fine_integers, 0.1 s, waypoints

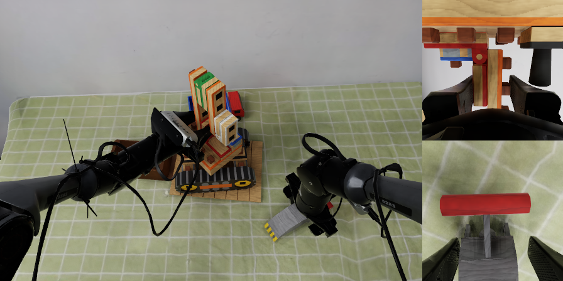R 249 -177 25, 1 -7 -100, -88 -47 2, 67. L 402 43 179, 65 -74 -19, 75 66 0, 42. Camera 13 -3 711, 54 5 -84, 1 -100 -5
24905,-17750,2535,26432,-15941,708,6650,40208,4347,17887,7456,16455,-6167,4204

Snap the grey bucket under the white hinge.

25205,-17539,2539,26539,-16005,806,6680,40217,4311,17985,7505,16417,-6192,3038
